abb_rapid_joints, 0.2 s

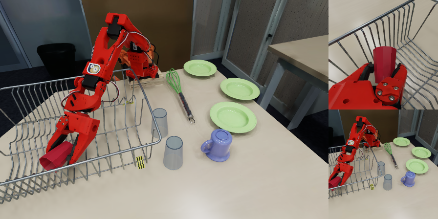R joints 36 43 -10 8 -86, 283 -226 52, 62 -44 -65, -57 -82 1, 38. Camera 562 -98 382, -72 22 -66, 28 96 1
MoveAbsJ [36.0,43.2,-10.2,8.1,-86.0], vmax, fine, tool0;
g_MoveTo 37.6;

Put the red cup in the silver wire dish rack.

MoveAbsJ [38.4,51.0,-19.1,8.8,-87.3], vmax, fine, tool0;
g_MoveTo 0.0;
